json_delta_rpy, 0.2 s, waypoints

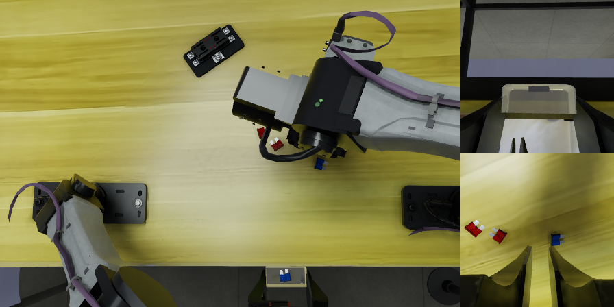R 106 -68 67, 26 -12 -96, -32 -95 3, 16. L -124 -26 -14, 45 1 -89, -2 100 1, 66. Camera -2 -1 697, 13 10 -99, 1 -100 -10

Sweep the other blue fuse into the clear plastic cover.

{"right": {"position": {"x": -2.5, "y": -9.7, "z": -24.4}, "rotation": {"roll": -1.3, "pitch": -5.7, "yaw": 0.1}}, "left": {"position": {"x": 0.0, "y": 0.0, "z": -0.1}, "rotation": {"roll": 0.1, "pitch": 0.0, "yaw": -0.1}, "grip": 0.30}}
